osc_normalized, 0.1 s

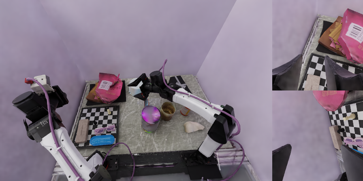R 358 86 283, 52 73 -45, -27 -36 -89, 87. L 269 459 386, 93 27 -25, 28 -96 0, 40. Camera -82 72 826, 63 -1 -78, -5 -100 -3

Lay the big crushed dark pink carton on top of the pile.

done
